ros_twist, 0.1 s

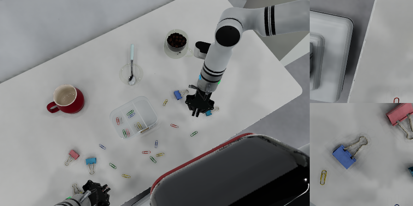R 229 -186 62, -23 25 -94, -75 -66 0, 6. L 187 182 61, 6 -34 -94, 98 18 0, 6. Camera 124 46 806, 27 -18 -95, -55 -83 0

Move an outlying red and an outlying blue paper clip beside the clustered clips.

right_twist: {linear: {x: 0.000, y: 0.000, z: 0.000}, angular: {x: 0.00, y: 0.00, z: 0.00}}
right_gripper: {position: 0.000}
left_twist: {linear: {x: 0.000, y: 0.000, z: 0.000}, angular: {x: 0.00, y: 0.00, z: 0.00}}
left_gripper: {position: 0.000}
